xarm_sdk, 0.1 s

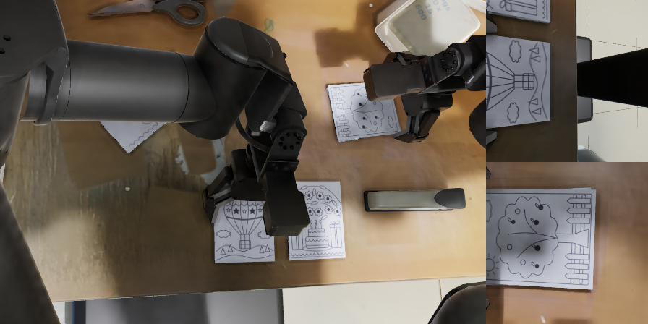R 371 -264 10, 0 0 -100, 99 13 0, 105. L 187 0 3, -54 1 -84, 2 100 0, 94. Camera 147 200 706, 17 -27 -95, -4 -96 27
right.set_servo_cartesian([371.2, -264.0, 10.1, -179.9, -0.2, 97.6])
right.set_gripper_position(840)
left.set_servo_cartesian([187.0, 0.2, 3.3, -179.7, -33.0, 178.6])
left.set_gripper_position(748)

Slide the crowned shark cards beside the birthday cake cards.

right.set_servo_cartesian([371.2, -264.0, 10.1, -179.9, -0.3, 97.7])
right.set_gripper_position(849)
left.set_servo_cartesian([190.9, 0.4, 8.0, -179.7, -33.0, 178.5])
left.set_gripper_position(850)
